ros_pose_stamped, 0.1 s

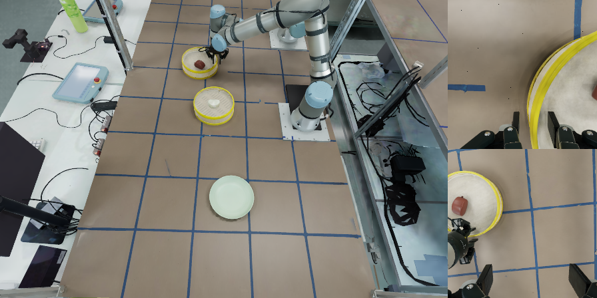R 496 -223 339, 0 0 -100, -9 -100 0, 89. L 488 -33 50, 0 0 -100, 100 0 0, 37. Camera 469 1130 1012, -3 -49 -87, -100 -2 5
right_pose: {position: {x: 0.4962, y: -0.2228, z: 0.3387}, orientation: {x: 0.999, y: -0.047, z: 0.002, w: 0.000}}
right_gripper: {position: 0.0894}
left_pose: {position: {x: 0.4881, y: -0.0328, z: 0.0495}, orientation: {x: 0.708, y: 0.706, z: 0.001, w: 0.002}}
left_gripper: {position: 0.0366}

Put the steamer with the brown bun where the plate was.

left_pose: {position: {x: 0.4876, y: -0.0324, z: 0.0495}, orientation: {x: 0.708, y: 0.707, z: 0.001, w: 0.001}}
left_gripper: {position: 0.0328}
